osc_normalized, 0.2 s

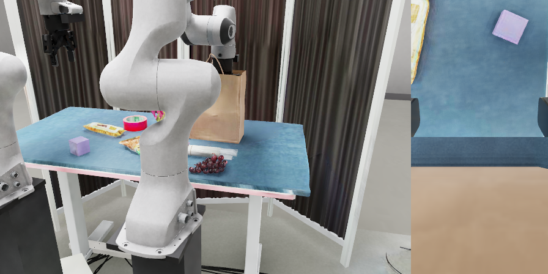R 575 -252 163, 0 1 -100, -1 -100 -1, 77. L 334 256 314, 2 -2 -100, -100 -4 -2, 85. Camera -652 -537 504, 89 26 -37, 28 -96 0

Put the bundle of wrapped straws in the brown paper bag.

[0.003, 0.002, 0.181, 0.000, 0.000, 0.000, -0.81, 0.000, 0.000, 0.000, 0.000, 0.000, 0.000, -1.00]
